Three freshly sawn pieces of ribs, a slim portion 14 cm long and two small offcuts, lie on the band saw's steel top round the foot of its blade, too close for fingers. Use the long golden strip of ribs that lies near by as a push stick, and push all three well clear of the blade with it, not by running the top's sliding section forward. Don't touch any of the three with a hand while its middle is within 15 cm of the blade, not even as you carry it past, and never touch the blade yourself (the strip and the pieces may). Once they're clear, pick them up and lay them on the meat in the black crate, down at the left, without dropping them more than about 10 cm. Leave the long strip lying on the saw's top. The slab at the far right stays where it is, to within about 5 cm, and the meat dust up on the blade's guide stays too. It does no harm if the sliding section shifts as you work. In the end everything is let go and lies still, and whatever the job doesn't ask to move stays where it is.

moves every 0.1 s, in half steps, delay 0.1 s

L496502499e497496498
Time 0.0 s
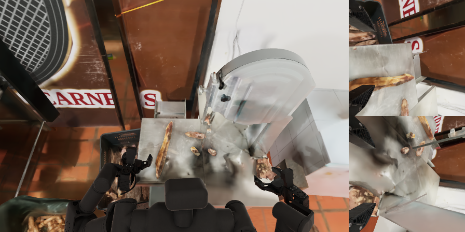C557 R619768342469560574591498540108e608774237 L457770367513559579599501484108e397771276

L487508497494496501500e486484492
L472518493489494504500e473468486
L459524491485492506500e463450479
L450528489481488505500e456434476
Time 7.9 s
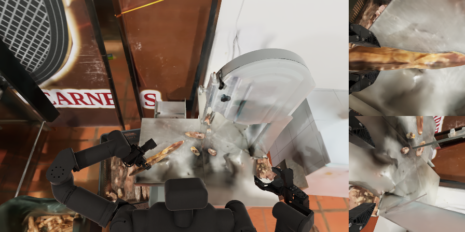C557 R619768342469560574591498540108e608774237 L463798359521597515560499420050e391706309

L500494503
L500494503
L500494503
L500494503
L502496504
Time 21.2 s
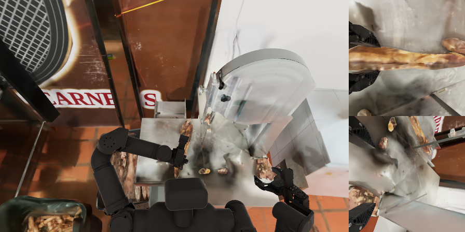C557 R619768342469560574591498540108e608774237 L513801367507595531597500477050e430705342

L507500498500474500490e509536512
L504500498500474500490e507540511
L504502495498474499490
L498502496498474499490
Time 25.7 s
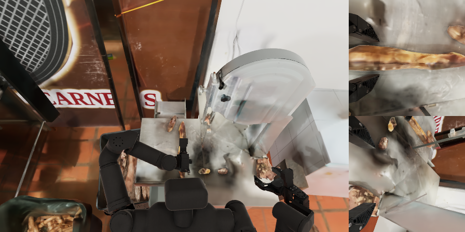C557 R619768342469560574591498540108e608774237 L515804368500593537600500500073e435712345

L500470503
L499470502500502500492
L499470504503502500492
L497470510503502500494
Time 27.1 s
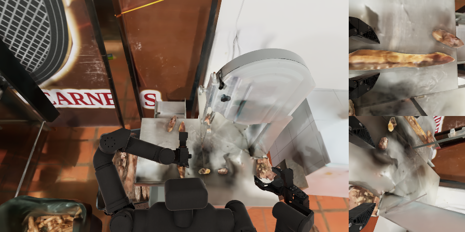C557 R619768342469560574591498540108e608774237 L514792372503592539600499495066e432705342

L513504561508504496500e506498502
L515504588509508495500e509498502
L510506607511510493500e509496502
L499506621512510494500e512496501
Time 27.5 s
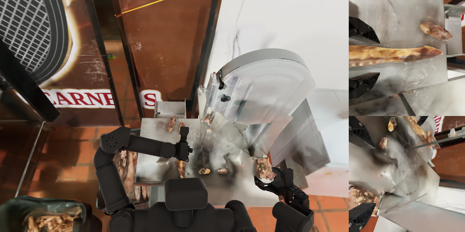C557 R619768342469560574591498540108e608774237 L518793387510589544599495488066e433705343

L486506626511512499500e515496504
L472504627509512502500e515496504
L457500624508510503500e515496504
L444498614506508505500e513496503
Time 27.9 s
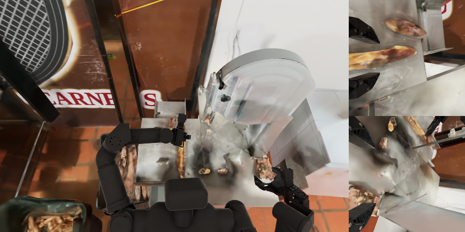C557 R619768342469560574591498540108e608774237 L513794414515586548597495477066e436704343

L435498599505506506500e513496503
L432496581502506507500e512496501
L436494562501504506500e509496502
L449494546e507496501
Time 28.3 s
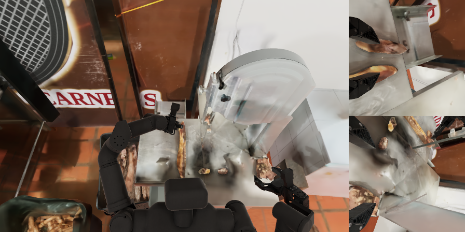C557 R619768342469560574591498540108e608774237 L502793428515586549596498473066e437703344

L469496527500500503500e506498502
L487500510e504500501
hold
hold
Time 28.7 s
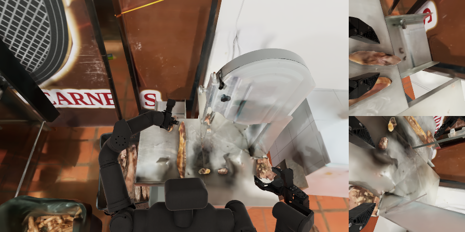C557 R619768342469560574591498540108e608774237 L498793431514586549596499473066e438704344

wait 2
L501524506e508516506
L503570515500504500500e517544514
L504588511499506502500e518556516
L498556499e508534509
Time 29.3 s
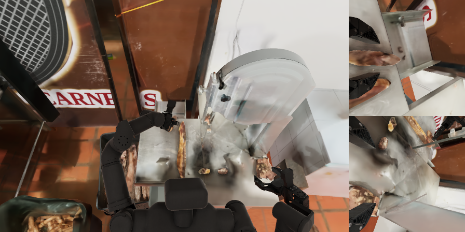C557 R619768342469560574591498540108e608774237 L498803434515586549596500471066e440707345

L501514498
L503498502
hold
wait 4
L500500500500500500460
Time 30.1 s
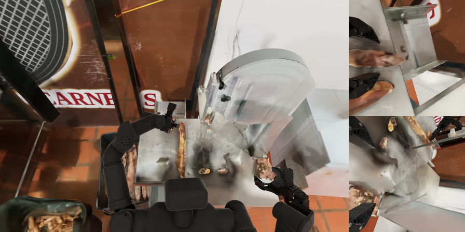C557 R619768342469560574591498540108e608774237 L499804434515586549596500470066e441711346

L500500500500500500460
L500500500500500500460
L500500500500500500461
L498500499500500500469
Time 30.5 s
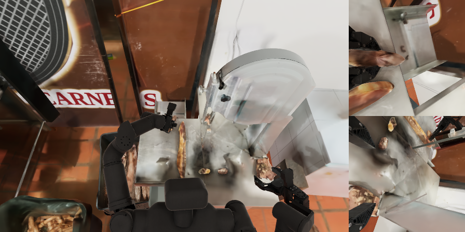C557 R619768342469560574591498540108e608774237 L499804434515586549596500470032e441710346

L498500499500500500469
L500500500500500500469
L497492498
L494482495
L492474497
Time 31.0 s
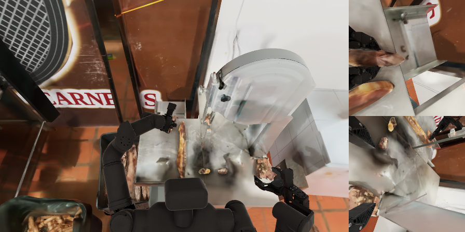C557 R619768342469560574591498540108e608774237 L498803433515586548595500470032e440709346

L494470498
L495472496
L495472496
L494472498
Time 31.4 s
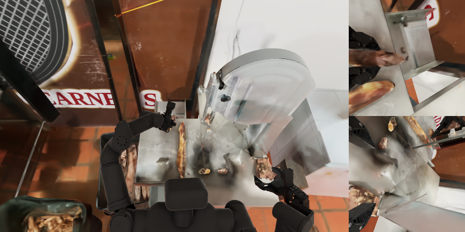C557 R619768342469560574591498540108e608774237 L497798432515586548595500470032e437707345

L494472498e484496495
L494472498e484498495
L495474496
L498486496
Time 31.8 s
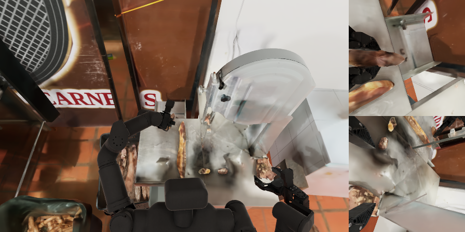C557 R619768342469560574591498540108e608774237 L496794431515586548595500470032e435706344

L499490502
L500496500
hold
L502496501
L500496503
L499496502
hold
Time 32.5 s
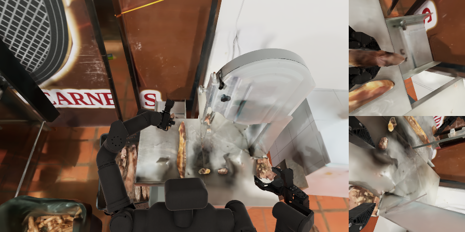C557 R619768342469560574591498540108e608774237 L496793431515586549596500470032e434705343

hold
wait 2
L471500498498496503490e491496495
L393500488493484512490e462482483
L295498467487468523490e425466462
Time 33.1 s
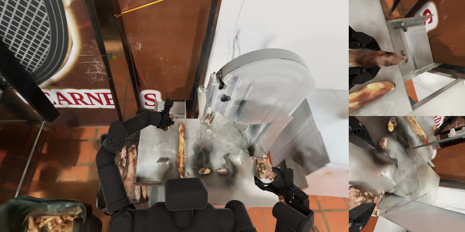C557 R619768342469560574591498540108e608774237 L481793429506589546597505478032e427702339

L231496435481456528490e399460441
L219496392475452526490e388464423
L250500359470456519490e391474412
L303506346469462511490e405486413
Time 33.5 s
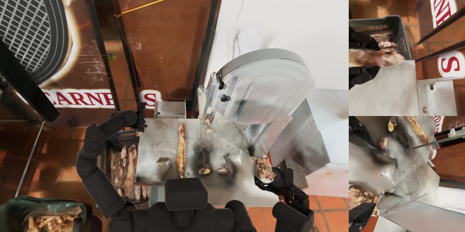C557 R619768342469560574591498540108e608774237 L428793405479594525598520507032e410697327

L368510367474472505490e428496426
L428508413484484501490e456500453
L474504465493494499490e483500479
L496500492
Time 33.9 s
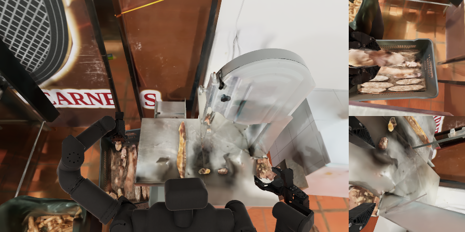C557 R619768342469560574591498540108e608774237 L415794390476596513596522515032e400697318

hold
hold
hold
L499508502e499504502
L495530506501496498490e501512508
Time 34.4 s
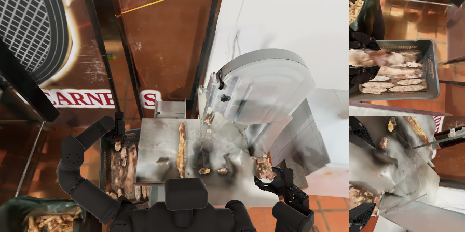C557 R619768342469560574591498540108e608774237 L415796391476596513596522516032e400698319

L490560513501490498490e505522519
L485590516501486498490e511536529
L479618517501484498490e513550535
L472642513503482500490e515564539
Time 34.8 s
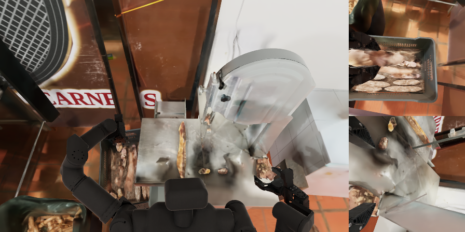C557 R619768342469560574591498540108e608774237 L412814396477596514595519526031e402706324

L467660510506484499490e518578539
L463674502507488501490e520590536
L459682491509490505490e524600531
L462686480512496504490e526610522
